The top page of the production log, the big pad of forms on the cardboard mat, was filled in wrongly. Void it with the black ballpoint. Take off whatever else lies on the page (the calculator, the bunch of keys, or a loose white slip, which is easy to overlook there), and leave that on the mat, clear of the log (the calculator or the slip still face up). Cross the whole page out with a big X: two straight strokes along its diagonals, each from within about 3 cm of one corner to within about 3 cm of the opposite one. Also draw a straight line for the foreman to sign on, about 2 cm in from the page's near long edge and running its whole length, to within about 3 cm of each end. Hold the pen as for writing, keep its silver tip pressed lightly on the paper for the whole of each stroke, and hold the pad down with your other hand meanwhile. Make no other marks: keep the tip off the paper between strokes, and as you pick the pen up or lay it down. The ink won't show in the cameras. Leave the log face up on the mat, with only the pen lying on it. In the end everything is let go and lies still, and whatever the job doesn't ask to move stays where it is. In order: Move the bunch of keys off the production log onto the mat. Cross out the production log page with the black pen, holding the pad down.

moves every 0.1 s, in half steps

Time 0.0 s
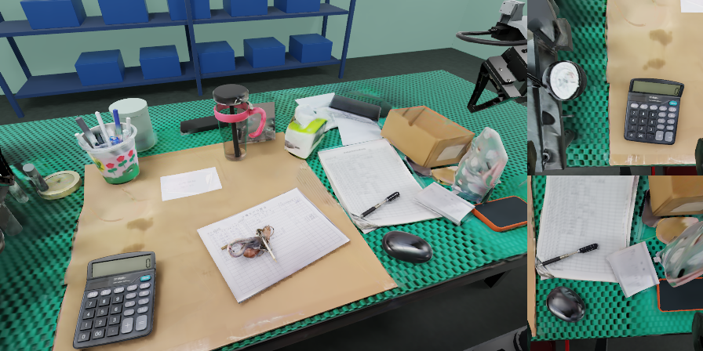C538 R599555368484589542595502531098 L418552308485587547595499533098

L525512506497514503500
L552524514496530507500
L587550536489550507500
L608562550487564507500
L625568556487574507495
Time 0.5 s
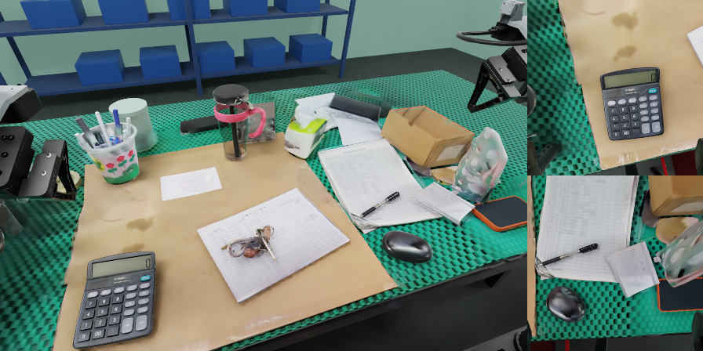C538 R599555368484589542595502531098 L433561314497590543600501505097

L631572556487576507495
L636576555490578505494
L636576553490578505500
L637566557494578505494
L637556564497580503500
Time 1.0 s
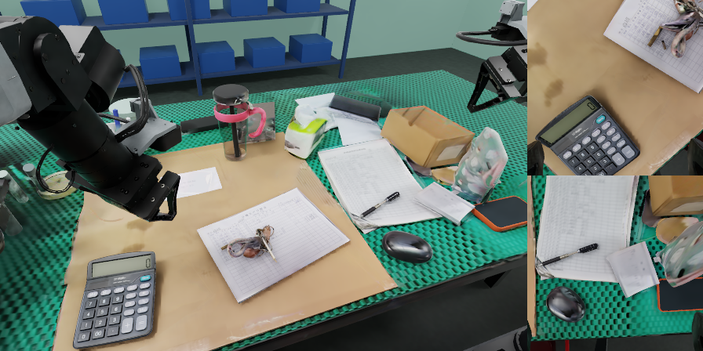C538 R599555368484589542595502531098 L460577326514594533588504453088

L635562563497580503495
L637562566499580502500
L635566563500576500500
L632572560498574499500
L610572551498560499500
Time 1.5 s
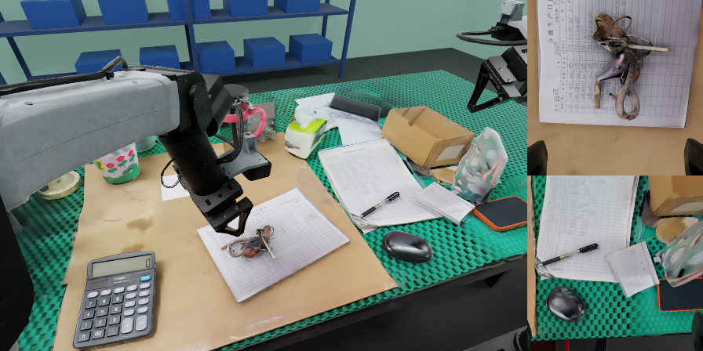C538 R599555368484589542595502531098 L485595338522596516555501417085

L589570544499546497500
L555552532503528497500
L534536525504516495500
L519512514504510495500
L515504507502506494500
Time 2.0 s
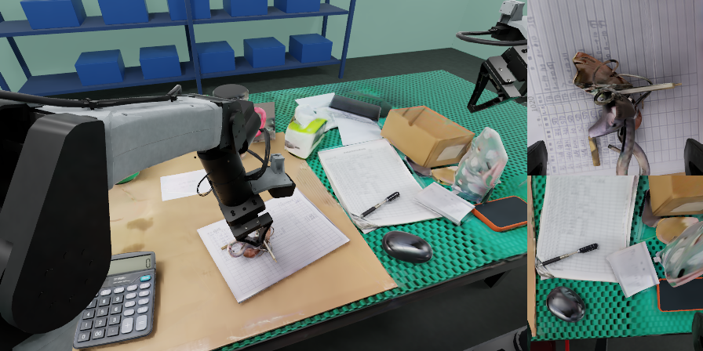C538 R599555368484589542595502531098 L493606343523597511543500410085

L513502506502506494500
L513502504502504494500
L511502504501504496500
L512502502499504496500
L511502499
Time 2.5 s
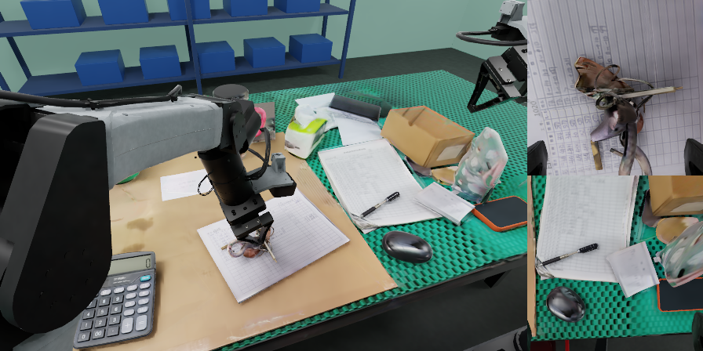C538 R599555368484589542595502531098 L493606343524596512542501409085

L508502500
L506498502
L503498503
L501498504
L501496504
L501496504
L501496504
L501496504
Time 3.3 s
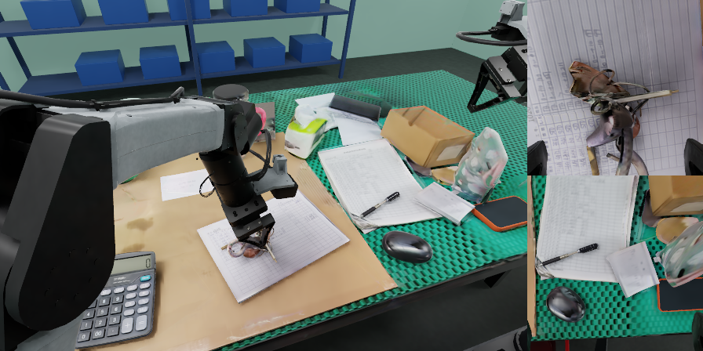C538 R599555368484589542595502531098 L494606343525596511541499409085

L501496503
hold
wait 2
L493530496497494501500
L484562491493486502500
L482584484489488503500
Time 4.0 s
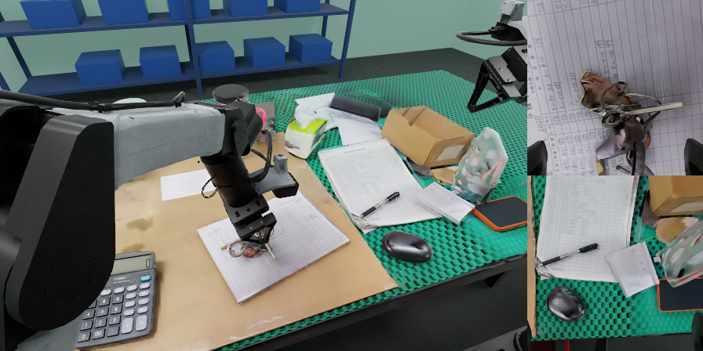C538 R599555368484589542595502531098 L495609345527595514542502409085

L484592478488492505500
L490572484492496504500
L493554483493498502500
L492534485493498502500
L489526482492498504500
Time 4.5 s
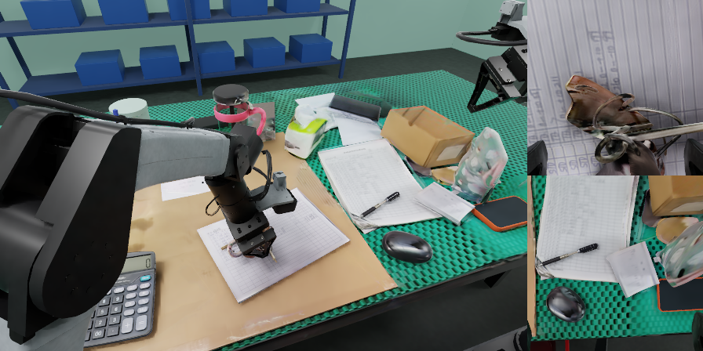C538 R599555368484589542595502531098 L495618346527595515543502410085

L489522480492498504500
L489522480492498504500
L489522482492498504500
L487522481492498504500
L490516484493498502500
L495510490
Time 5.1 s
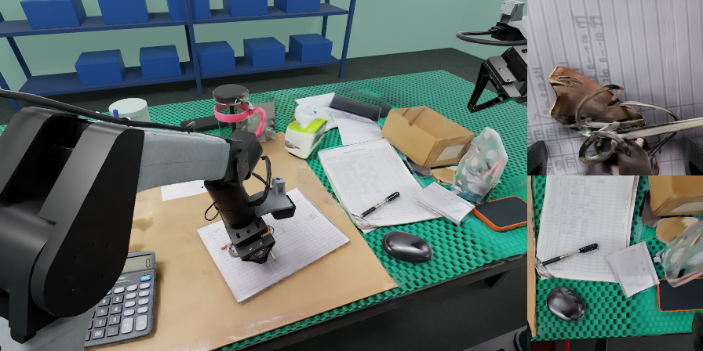C538 R599555368484589542595502531098 L494620344526596512543500410085

L497504495
L497502497
hold
hold
L498502499500498500460
L498500499500498500460
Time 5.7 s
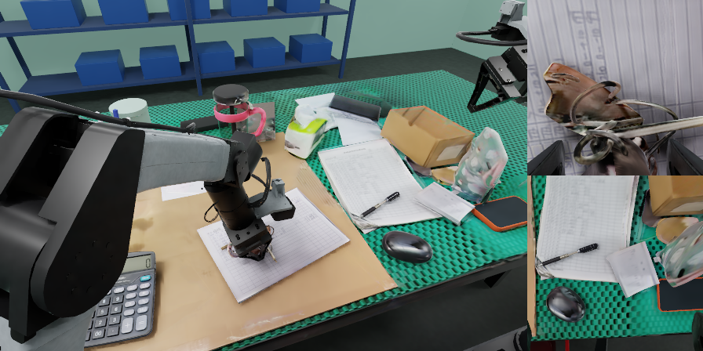C538 R599555368484589542595502531098 L494621343526596511543499410055

L498500499500500500460
L499498502502500501460
L499498502502500501460
L499498502500500500460
L499498502500500500460
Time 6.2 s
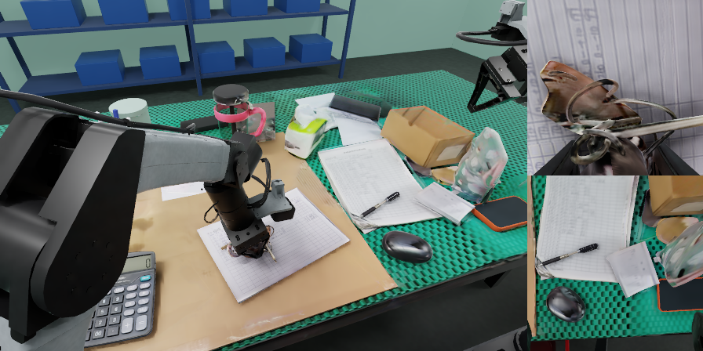C538 R599555368484589542595502531098 L494621343526596511543499410046

L502460507504500499490
L502424513507500498490
L503422511507500498490
L507426519509500497490
L506436521512500495490
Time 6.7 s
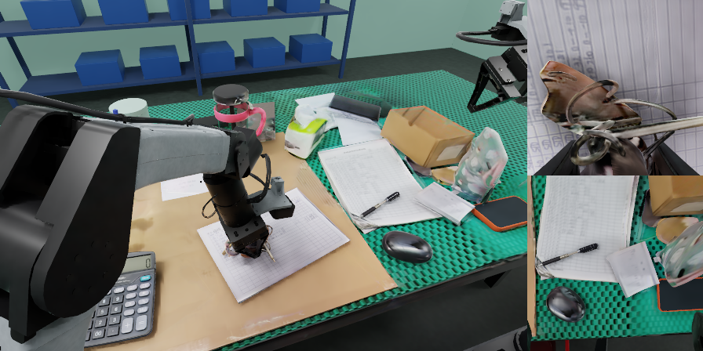C538 R599555368484589542595502531098 L493618341523597505544494410046

L507442523514500496490
L509448524514500494490
L507448523514500494490
L508450521514500494490
L508450521514500496490
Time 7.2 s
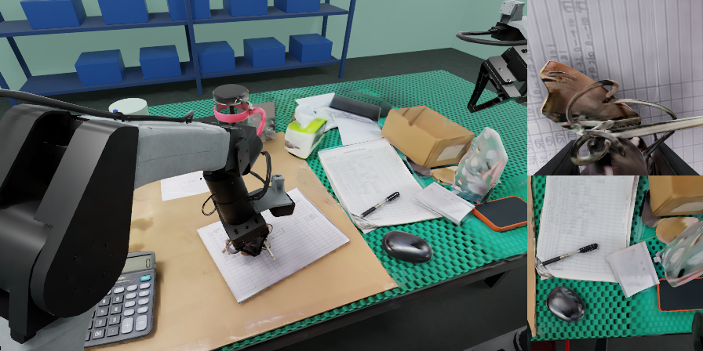C538 R599555368484589542595502531098 L493616341524597506544495410046

L507454519514500496490
L504464514509500497490
L502480507
L501496503
L499504497
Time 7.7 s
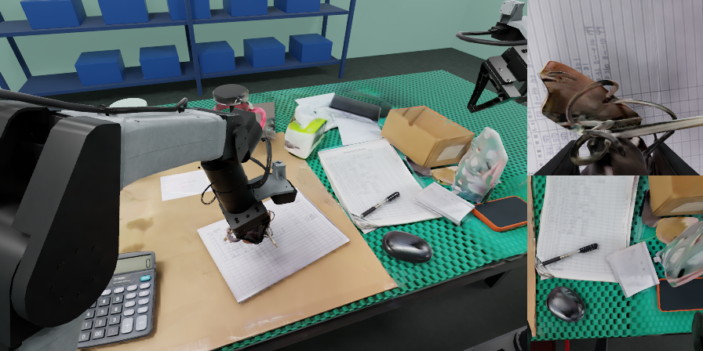C538 R599555368484589542595502531098 L494610343525596511544499410046

L501504498
L501504498
L500504500
L500504500
L500504500
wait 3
L477486506503504499490
L455466511504506499490
R492520506488520505500 L415458518506508500490
R484540510476540509500 L390450522509510497490
R470560516464560514491 L376470520505510497490
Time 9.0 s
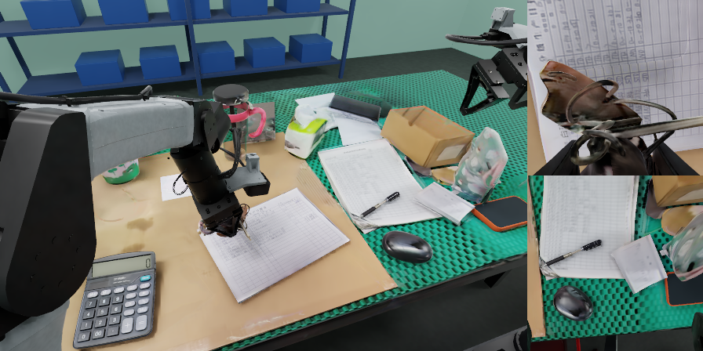C538 R597559369485592536597507522096 L479607345524597510545499411046

R461568519459574517491 L373494517501512496490
R450574520456580522478 L376506516501512496490
R443574522455582524482 L376510514501514496490
R442584520451582523475 L378520515499514496490
R436594516449580522482 L379534513497514495490
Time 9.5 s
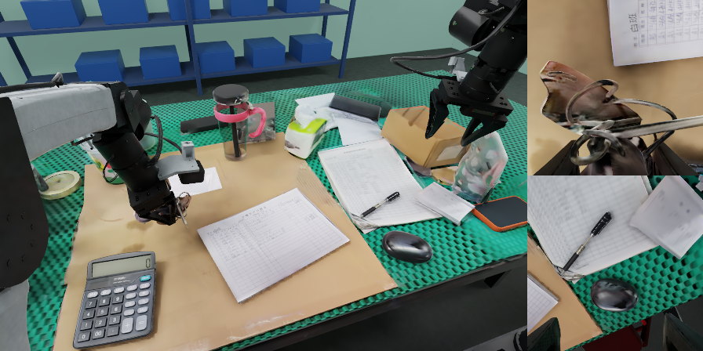C538 R587578371487599509595515473059 L450604349523596512545500411046

R436598511447580521474 L379550511497512495490
R434602509445580523482 L380556509497512495490
R439612508443580520489 L388568509497510495490
R443618509443578520500 L396576512500508494490
R455614511455564517500 L432580504498506493490
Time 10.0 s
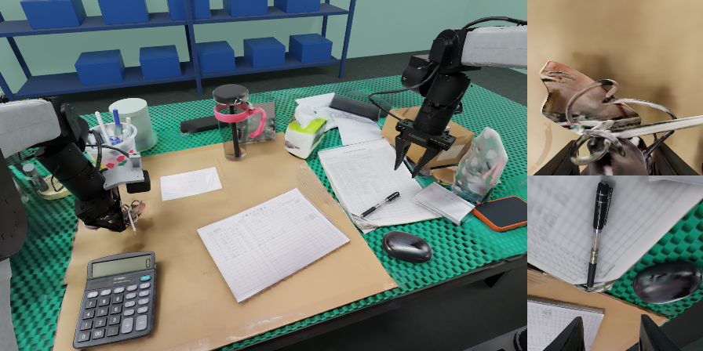C538 R575601374475595484570506429035 L423614351523597511546500411046

R463606512466550515500 L463578499496506492490
R474576509481532509500 L492556504500506494490
R486552504487520507500 L506540508502506494490
R493526502494512505500 L508530500500504494490
R496514499495506503500 L511530493496504492490
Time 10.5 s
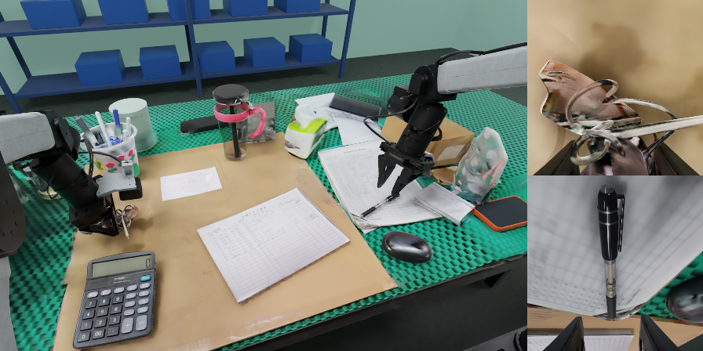C538 R571614376468593479558502418034 L419618354522596514545503411046

R499508497495504503500 L511530491496504492490
R501508498 L511530491496502492490
R500508500 L511530491494502492490
R500508500 L512530489494502492490
R500506500 L510530488494502494490
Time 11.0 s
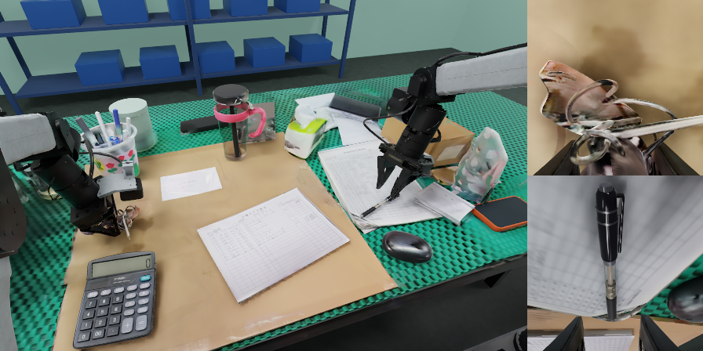C538 R570615375468592478557501418034 L420620354524596514545502410046

L508524488494502494490
L504514493
L501506498
hold
hold
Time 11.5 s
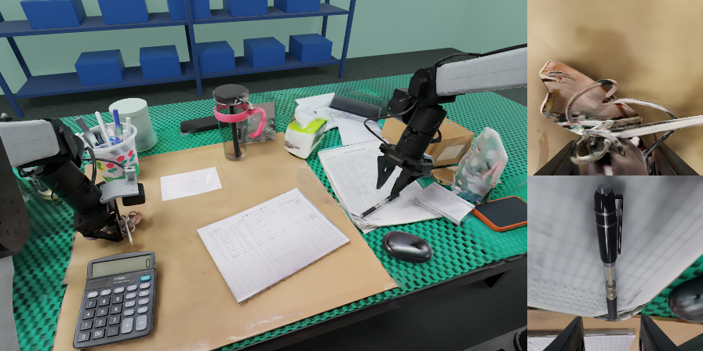C538 R570615375467592478556501417034 L421622353526596512544499410046

hold
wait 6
R499518497501500498500 L499496502501500503528
R495538494501498496500 L499496502501500503528
R497548491 L500498500501500503523
R497548491
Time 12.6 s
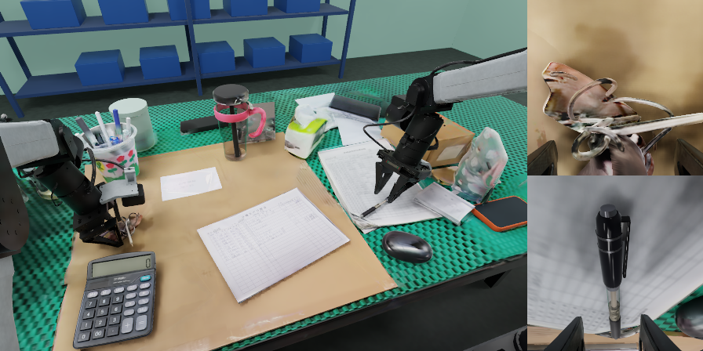C538 R570620376467592479556501417034 L420622353526596512544499410072

R497536495 L498450508507500504500
R497528495501498498500 L495402517513500506500
R497516495 L507382513511502504500
R498508493 L518376510512504502500
R497504495 L545392497517508493500
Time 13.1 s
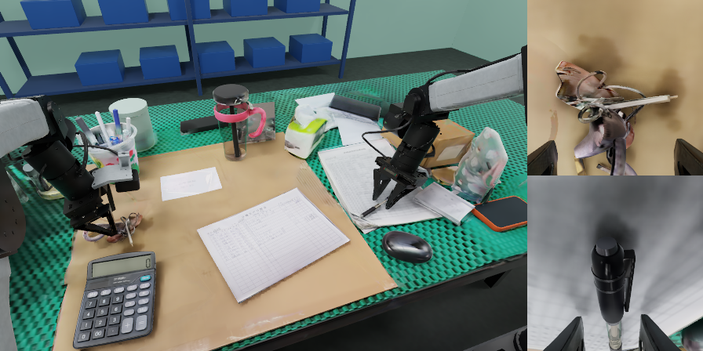C538 R570624376467592479555501417034 L421611351527596510544497410072

R495504494 L567408494525512487500
R495504494 L609424473533514475485
R497502495 L641438456538518464485
L663452440540520458468
L666462437541522454474
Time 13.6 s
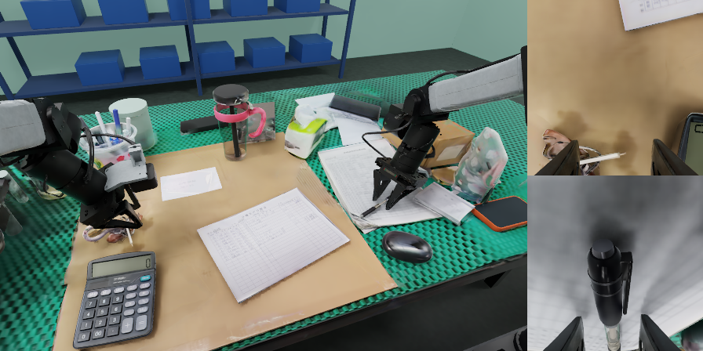C538 R570625375467592479555501417034 L441603344543586529535513407039

L666476430538522453465
L665486428533520454476
L659504428531520455480
L652516428528520456491
L623542440521516465500
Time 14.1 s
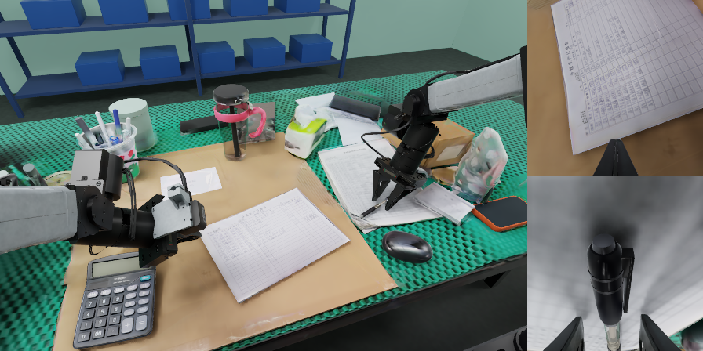C538 R570625375467592479556501417034 L471607335566561545526537411000

L597562451515514473500
L556558467505508483500
L528556477497504491500
L513536485494502494500
L510516488495502496500
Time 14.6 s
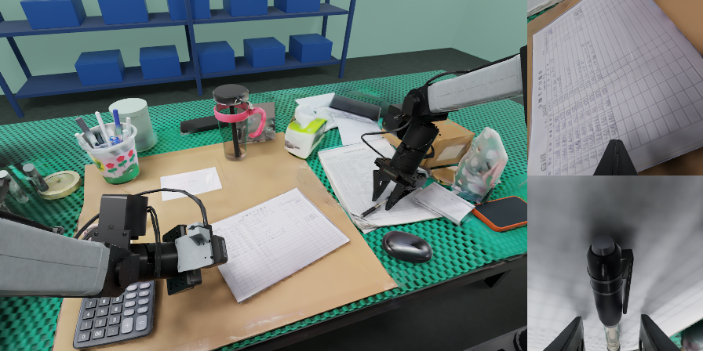C538 R570625375467592479556501417034 L479616332572551547525544414000

L512508489495502496500
L512504489495502496500
L510504488495502496500
L510506488
L509504490
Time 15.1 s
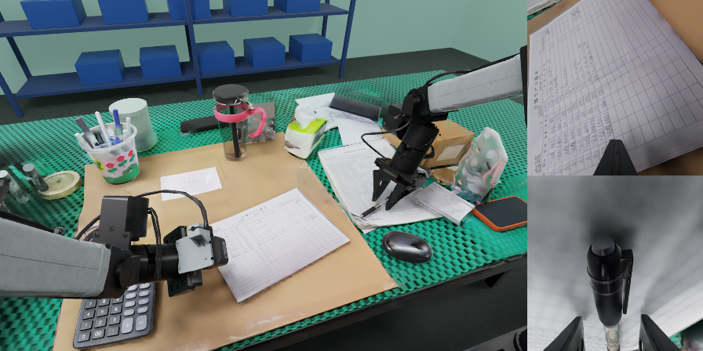C538 R570625375467592479556501417034 L479617331573551546525542413000

L506504494
hold
hold
hold
hold
hold
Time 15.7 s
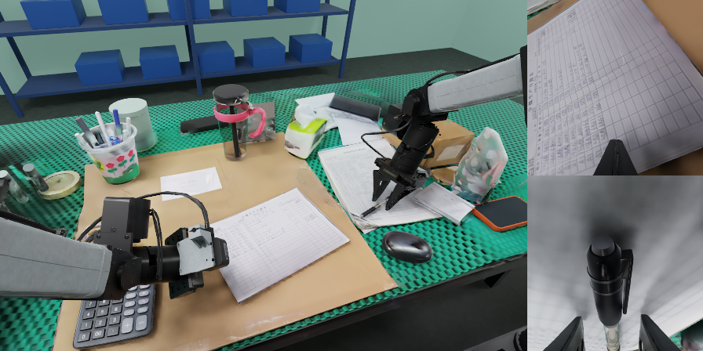C538 R570625375467592479556501417034 L480617330573551545525541412000

R500500500500500500466
R498500499500500500466
R500500500500500500490
R500500500500500500492
R500500500500500500492
R500500500500500500492
R498466506504500501492
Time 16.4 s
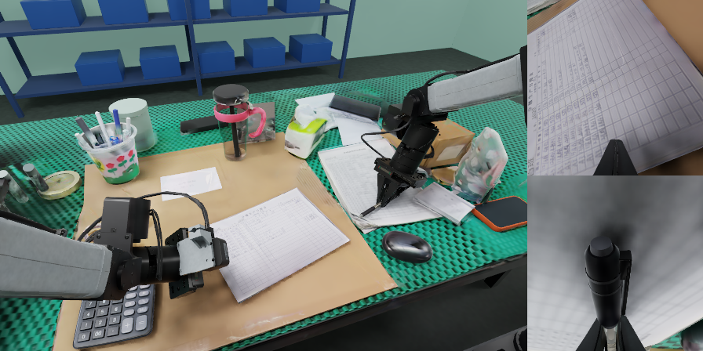C538 R570625375467592478556501417009 L480617330573551545525541412000

R496434511508500502492
R496432511506500502492
R495436517510500503492
R496458513508500502492
R496472511506500502492
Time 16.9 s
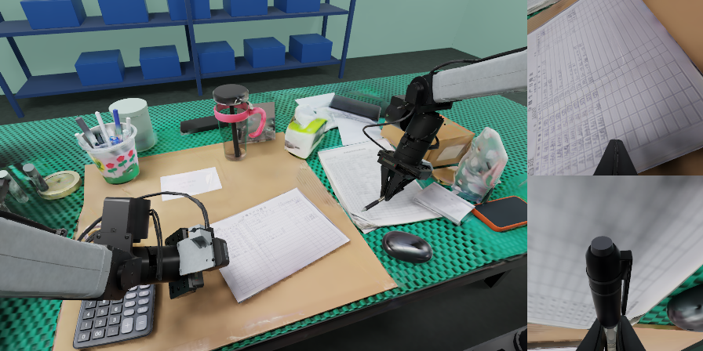C538 R570618374468592476556498417009 L480617330573551545525541412000

R495476515508500502492
R495476515508500502492
R495478515508500502492
R495478515508500502492
R496482511508500502492
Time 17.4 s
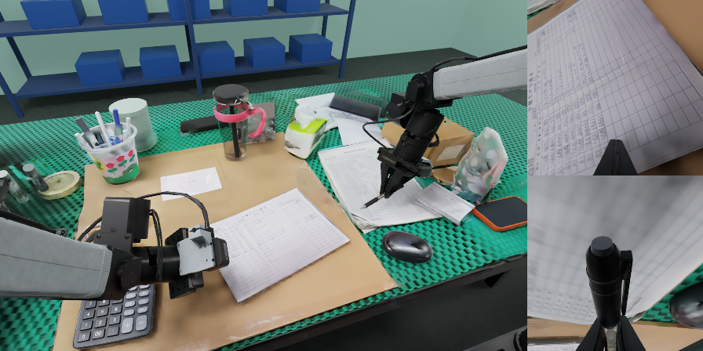C538 R570617375467592478556500417009 L480617330573551545525541412000

R498486508
R499490504
R499496502
hold
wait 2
R487496494505494497492 L500520500
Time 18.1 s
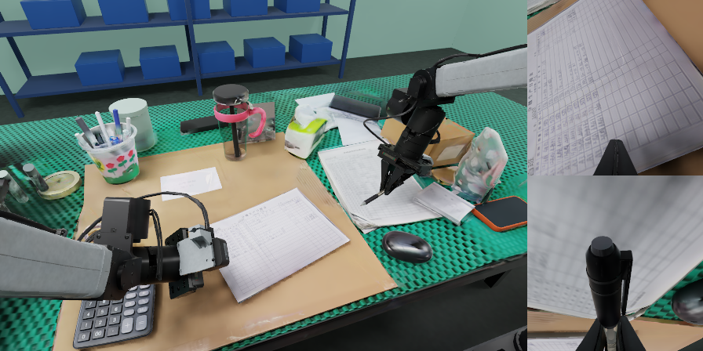C538 R570615376467592480556502417009 L480617331573551545525542413000

R472492489510488495492 L502540501499498502500
R432484491528476496492 L501548496
R403480497542468499492 L501542496496500501500
R383480491551460499492 L497522501
R380484490553456498492 L497512501
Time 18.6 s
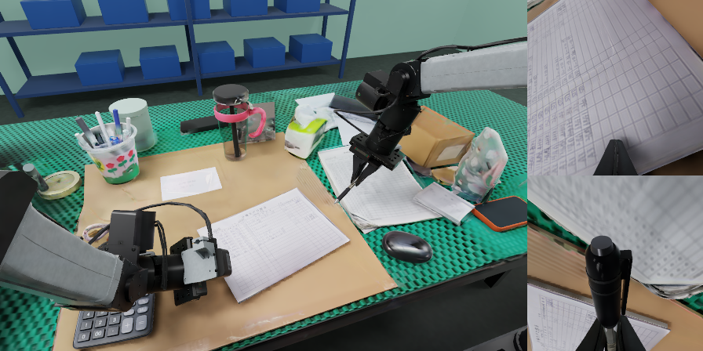C538 R549609377466594501573526437009 L481623331574550545524543413000

R380494488552456495492 L496512501497496503500
R380502488554456494492 L494512500497496503500
R378510489554456494492 L494512498495496503500
R375512491557454493492 L494514498495496503500
R373508490559454491492 L494512498495496503500
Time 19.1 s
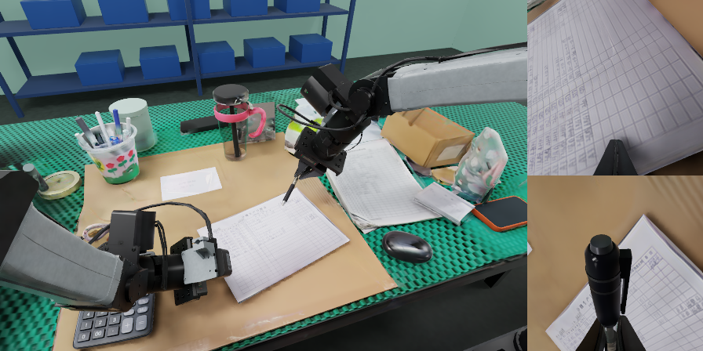C538 R517603376455585528584551480009 L481623331575549545524543413000

R369510489562454490492 L494512498495496503500
R367520484564454490492 L494512498495496503500
R365520483566454491492 L494512498497496503500
R375526478561456492492 L496510499
R381530478557460491492 L496510499
